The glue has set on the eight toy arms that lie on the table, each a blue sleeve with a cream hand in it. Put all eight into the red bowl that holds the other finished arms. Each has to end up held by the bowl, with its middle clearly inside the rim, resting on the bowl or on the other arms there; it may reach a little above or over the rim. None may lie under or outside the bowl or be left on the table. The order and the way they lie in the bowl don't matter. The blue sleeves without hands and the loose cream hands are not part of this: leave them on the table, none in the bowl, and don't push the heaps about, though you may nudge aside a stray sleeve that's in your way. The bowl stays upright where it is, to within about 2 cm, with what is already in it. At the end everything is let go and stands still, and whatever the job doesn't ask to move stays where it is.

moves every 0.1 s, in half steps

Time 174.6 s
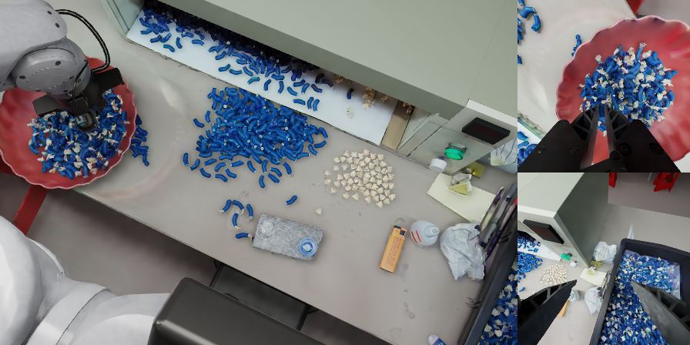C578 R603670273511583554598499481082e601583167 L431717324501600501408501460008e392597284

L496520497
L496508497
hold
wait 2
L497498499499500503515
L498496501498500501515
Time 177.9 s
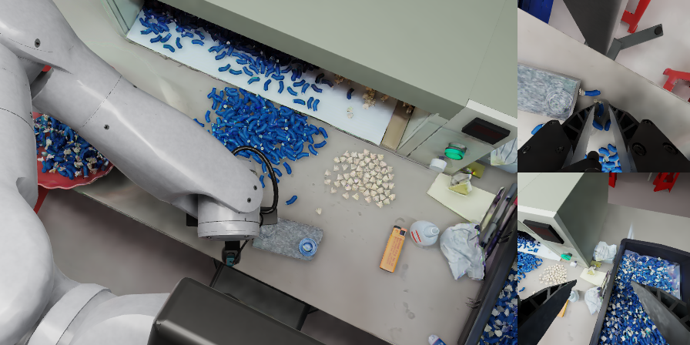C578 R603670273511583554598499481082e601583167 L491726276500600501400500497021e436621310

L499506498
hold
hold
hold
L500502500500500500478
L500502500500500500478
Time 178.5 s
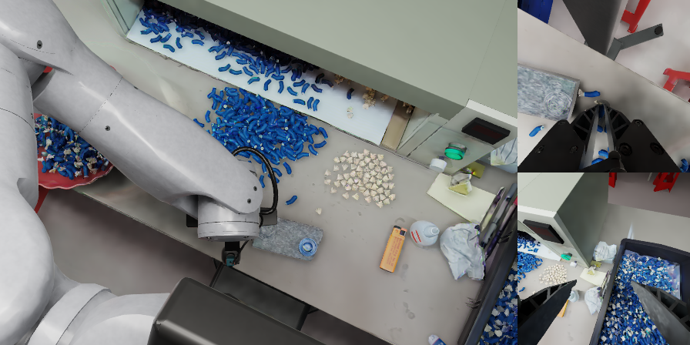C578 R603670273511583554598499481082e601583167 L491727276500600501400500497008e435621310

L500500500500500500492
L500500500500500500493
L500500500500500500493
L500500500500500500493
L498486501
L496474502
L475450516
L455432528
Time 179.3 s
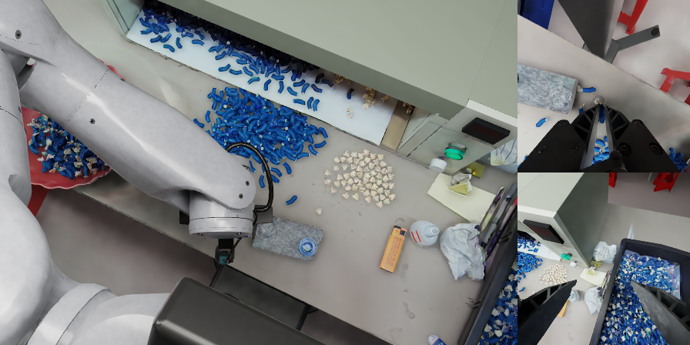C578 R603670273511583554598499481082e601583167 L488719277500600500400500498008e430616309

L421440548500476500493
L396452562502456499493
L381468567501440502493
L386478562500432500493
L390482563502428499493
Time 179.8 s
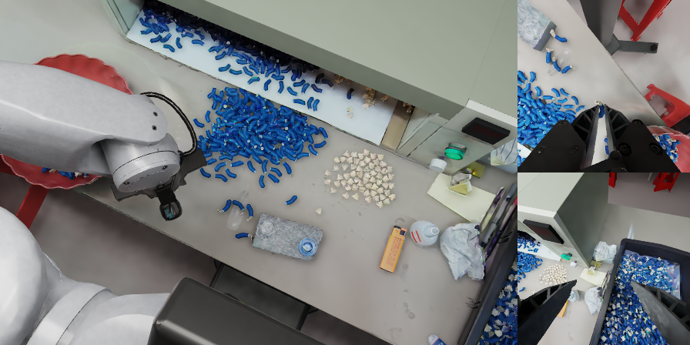C578 R603670273511583554598499481082e601583167 L462710291500600499411500454008e400601294

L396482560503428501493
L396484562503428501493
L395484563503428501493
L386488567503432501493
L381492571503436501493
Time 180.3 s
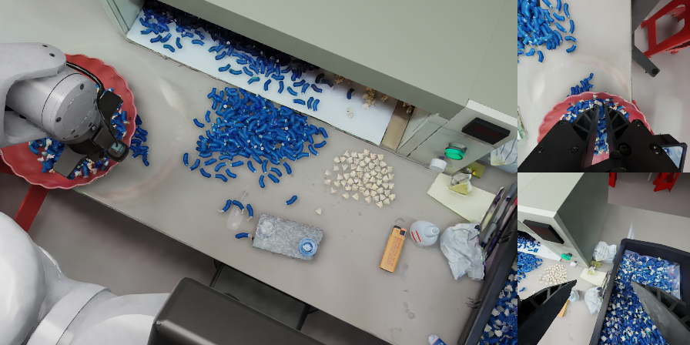C578 R603670273511583554598499481082e601583167 L435707305500600499455499411008e386594274

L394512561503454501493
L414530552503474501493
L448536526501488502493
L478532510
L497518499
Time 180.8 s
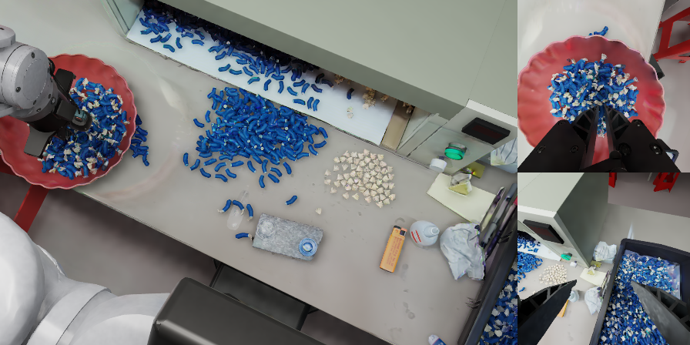C578 R603670273511583554598499481082e601583167 L421714313500600500471500404008e385594272

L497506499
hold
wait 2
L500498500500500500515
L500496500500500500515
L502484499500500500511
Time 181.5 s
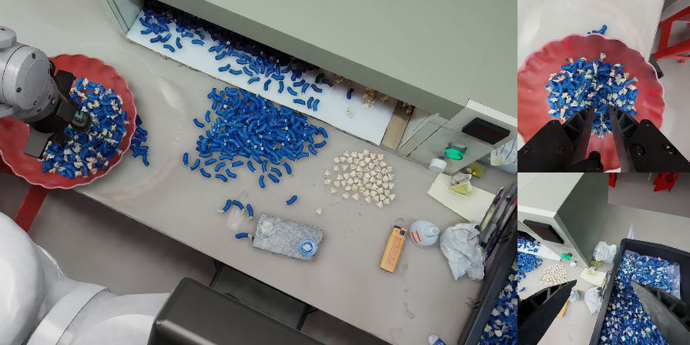C578 R603670273511583554598499481082e601583167 L421714313500600500470500404021e385594272

L503474501
L525458493502492499500
L547448482502484499500
L584466467501464497500
L606490457502446499500
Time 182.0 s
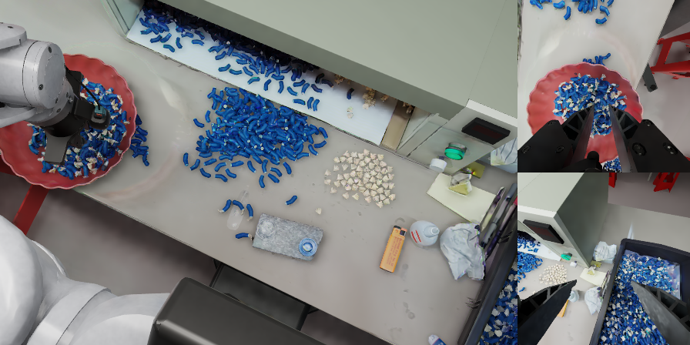C578 R603670273511583554598499481082e601583167 L432706308500600500493500400021e385594270

L608508452500444500500
L598516454500444500500
L592520457500440500500
L594522451499434503500e559522592
L603528441495424504500e577534603
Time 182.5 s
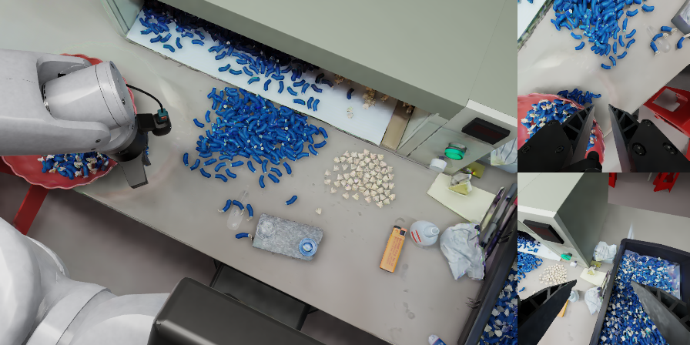C578 R603670273511583554598499481082e601583167 L455709300503600502538500407021e394598286

L612532432496416506500e596546610
L622536421495412509500e620564614
L628540409493414512500e640580609
L616540413493442512500e637584586
L600536426494476507500e620574554
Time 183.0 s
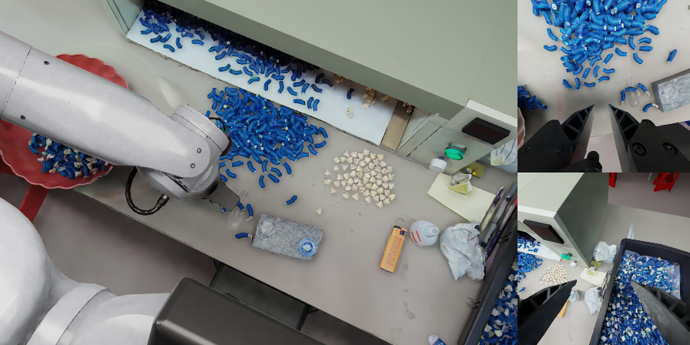C578 R603670273511583554598499481082e601583167 L481717286499600501581501441021e416610305

L565528459
L533522485
L513512494
L505502497
hold
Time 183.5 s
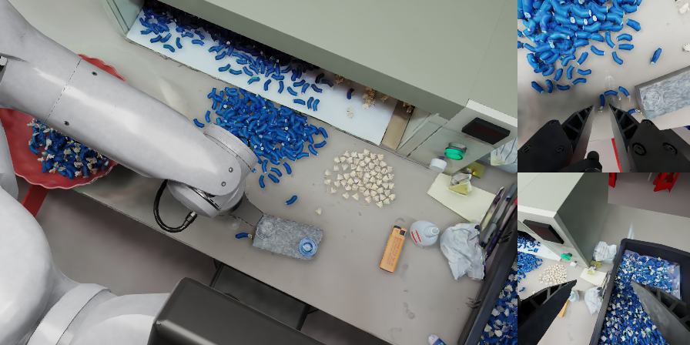C578 R603670273511583554598499481082e601583167 L487721282499600500581501441021e426616308

hold
L503508501
L505516502
L504524500
L503528501
L499522498
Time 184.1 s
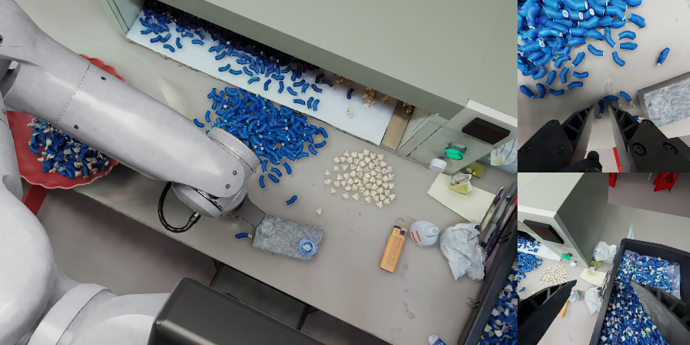C578 R603670273511583554598499481082e601583167 L488725282499600500581501442021e427618308

L499514498
L502506499
hold
hold
hold
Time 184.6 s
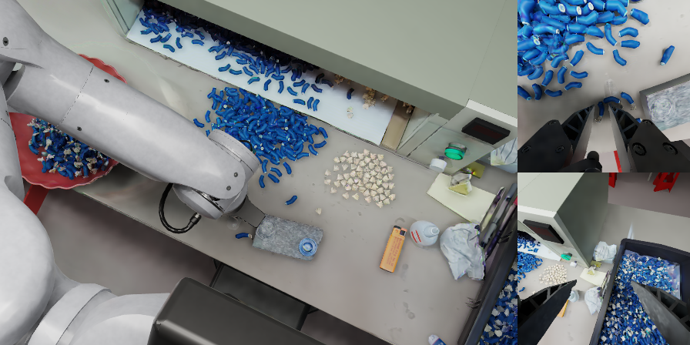C578 R603670273511583554598499481082e601583167 L488727282499600500581501441021e428619308

L500500500499500498478
L500500500499500498478
L496500502500500500492
L498500501500500500493
L498500501500500500493
L498500501500500500493
L498488501
L498476501
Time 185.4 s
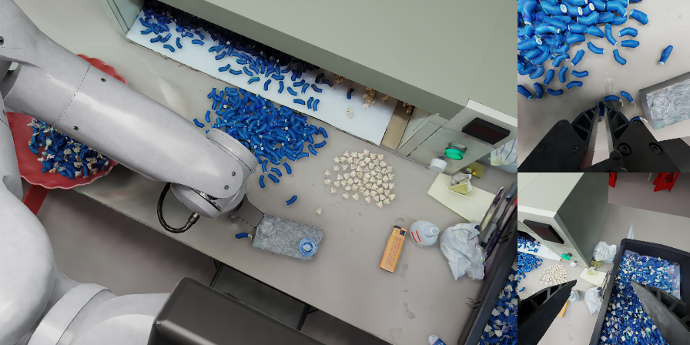C578 R603670273511583554598499481082e601583167 L488725282500600500581500441007e425617307

L481452511
L464436521
L430440539502516499493
L402448550500532500493
L385464556501540502493
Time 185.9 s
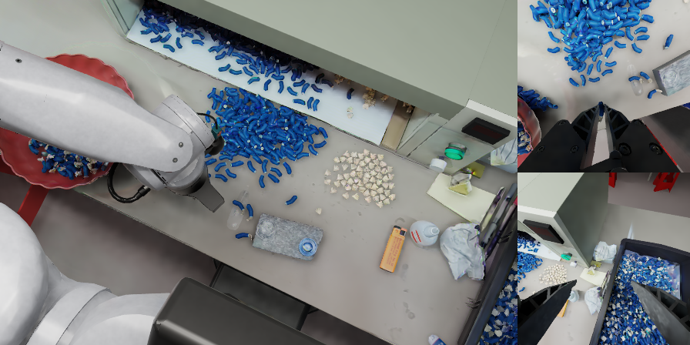C578 R603670273511583554598499481082e601583167 L471712290500600499568500427007e408605300

L384474559502548499493
L379480557500550500493
L377480558501550502493
L371486560501550502493
L357490563502552504493e446482399
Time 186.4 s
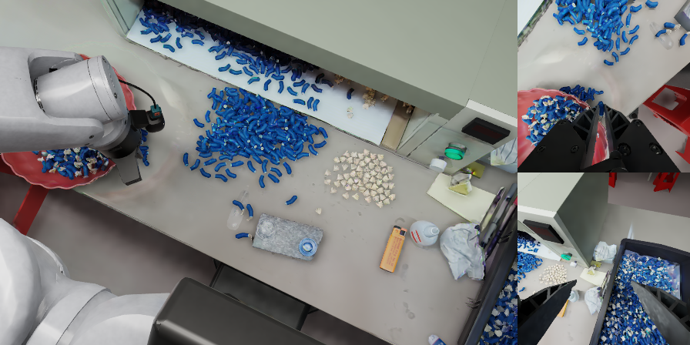C578 R603670273511583554598499481082e601583167 L448708303503600501531500405007e390596281

L355510557501542506493e463488425
L358528551499532507493e479492455
L401536529497516508493e494498487
L460534508
L500518500
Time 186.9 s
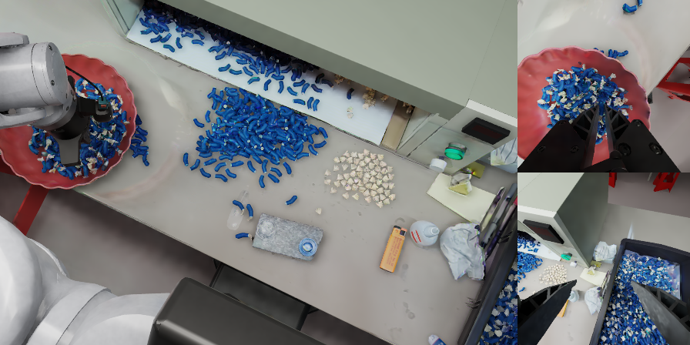C578 R603670273511583554598499481082e601583167 L428715310500600500515500401007e386595274

L501504502
hold
hold
L503498501500500500515
L503496501500500500515
L504486500500500500511
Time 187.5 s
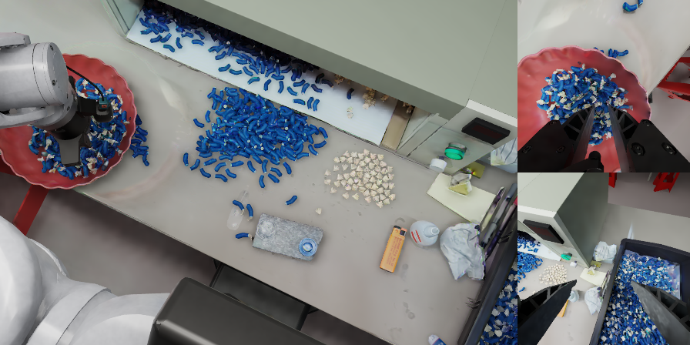C578 R603670273511583554598499481082e601583167 L428714310499600500514500401020e387595275

L506476499
L535468490503506496500
L563464479502510495500
L595478467499526489500
L616494459501540484500
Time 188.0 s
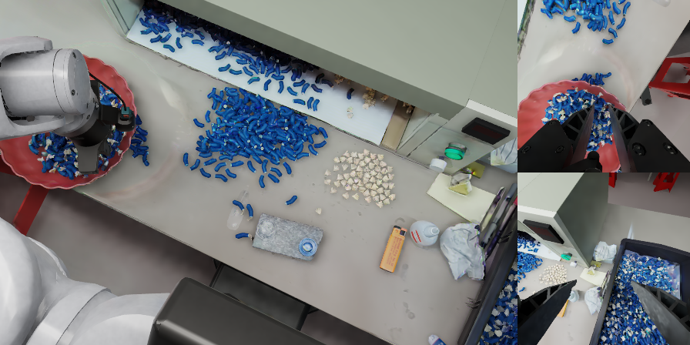C578 R603670273511583554598499481082e601583167 L442708305504600500501500400021e388595276

L623508451499550483500
L620514446496556482500
L619516448494558483500
L619516447492556484500
L619520448493550486500
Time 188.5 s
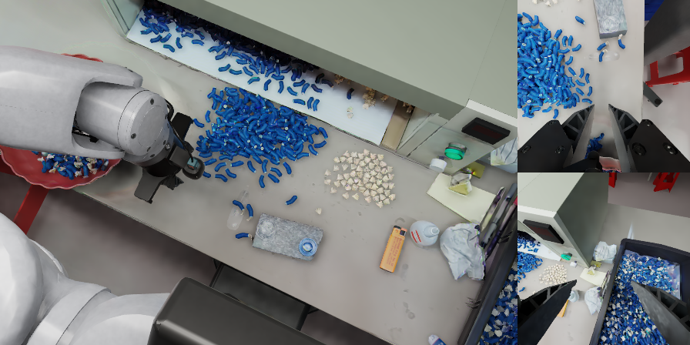C578 R603670273511583554598499481082e601583167 L473712292518598491455500411021e401600295

L618524449492544488500
L600530460495526494500
L582536468498512496500
L548534475
L524528484
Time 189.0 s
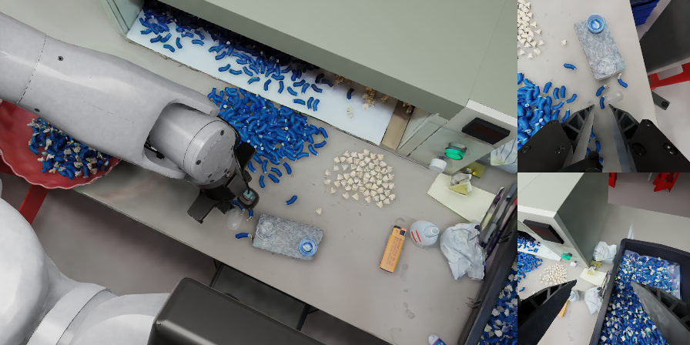C578 R603670273511583554598499481082e601583167 L493719284521597485440500420021e419609307

L507516497
L504504498
hold
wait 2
L504508500
L504514498
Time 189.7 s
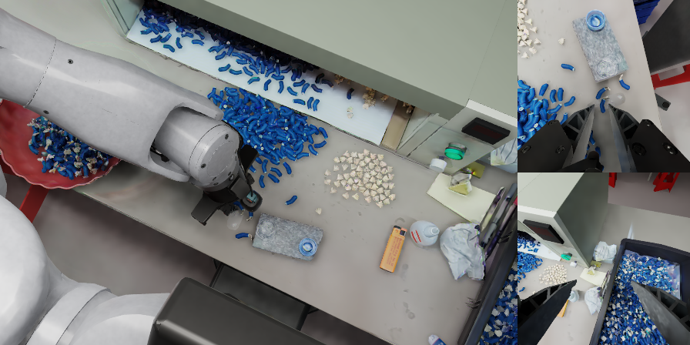C578 R603670273511583554598499481082e601583167 L493722284521597485440500420021e421611308

L504522498
L505526496
L503522496
L501514497
L502506499
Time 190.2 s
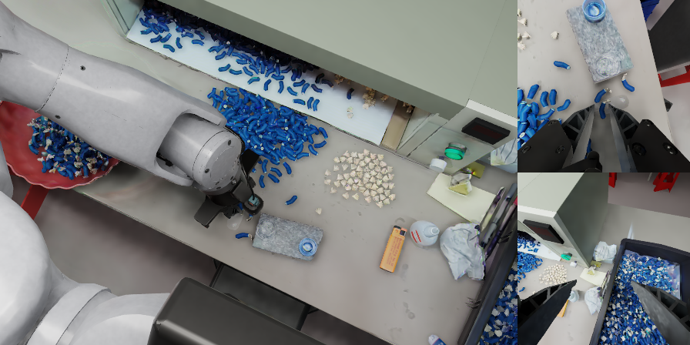C578 R603670273511583554598499481082e601583167 L494726283521597485440500420021e423614308

hold
hold
hold
hold
L501500502500500500479
L501500502500500500479
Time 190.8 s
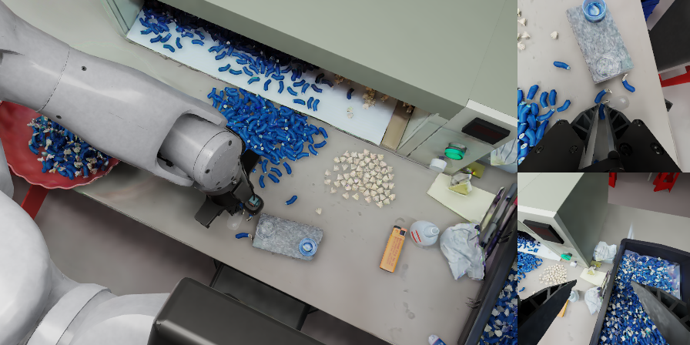C578 R603670273511583554598499481082e601583167 L494726283521597485440500420008e423613308

L500500500500500500492
L500500500500500500492
L500500500500500500492
hold
L496488502
L495476503
L475456516
L457440527
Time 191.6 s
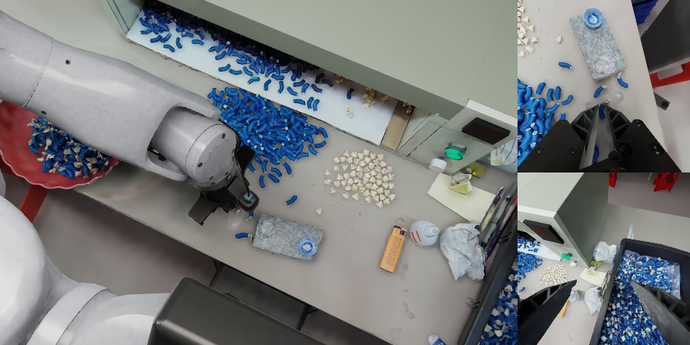C578 R603670273511583554598499481082e601583167 L491720285520597484440500420008e418609306

L426442546502500499492
L403450557502504499492
L387466564501506502492
L386476569503508501492
L383482570503510501492
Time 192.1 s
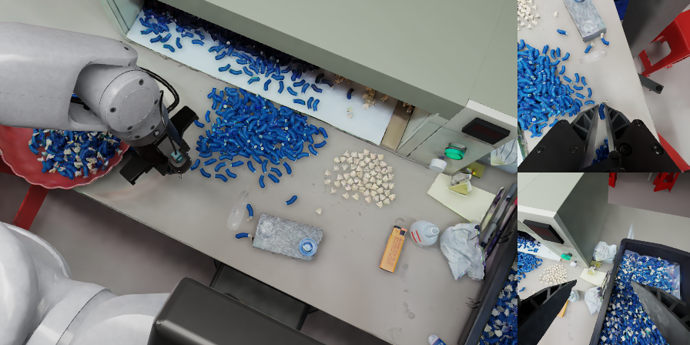C578 R603670273511583554598499481082e601583167 L466710298519596482432500427008e398597293

L381484567503510501492
L382484569503510501492
L383484566501512502492
L385484570503512501492
L384484568503510501492
